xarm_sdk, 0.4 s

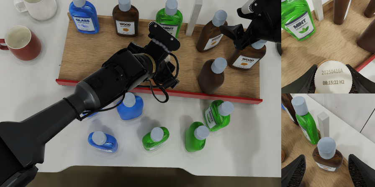R 483 -186 231, 47 59 -66, 77 -64 -2, 61. L 385 -25 173, 44 -33 -84, -62 -79 -1, 39. Camera 101 5 864, 28 2 -96, 9 -100 0
right.set_servo_cartesian([483.5, -186.2, 230.6, -178.1, -49.0, 48.6])
right.set_gripper_position(516)
left.set_servo_cartesian([385.0, -25.1, 172.6, -179.4, -33.2, -38.3])
left.set_gripper_position(328)

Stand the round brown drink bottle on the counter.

right.set_servo_cartesian([483.4, -186.2, 230.6, -178.2, -49.0, 48.6])
right.set_gripper_position(509)
left.set_servo_cartesian([386.0, 98.8, 211.0, -179.7, -34.2, -26.2])
left.set_gripper_position(185)
